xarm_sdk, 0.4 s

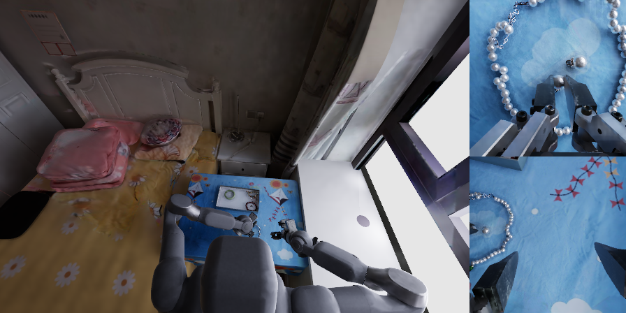R 379 -233 127, 45 16 -88, 35 -94 0, 78. L 391 -66 12, 20 -16 -97, -61 -79 0, 12. Camera -42 10 1292, 64 4 -76, 9 -100 2
right.set_servo_cartesian([378.9, -233.1, 127.3, 180.0, -28.4, 20.3])
right.set_gripper_position(750)
left.set_servo_cartesian([390.5, -65.6, 11.6, 179.7, -14.6, -37.7])
left.set_gripper_position(114)

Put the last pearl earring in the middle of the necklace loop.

right.set_servo_cartesian([378.9, -233.3, 127.5, 179.9, -28.4, 20.2])
right.set_gripper_position(755)
left.set_servo_cartesian([393.4, -64.6, 11.4, 180.0, -14.7, -37.7])
left.set_gripper_position(109)
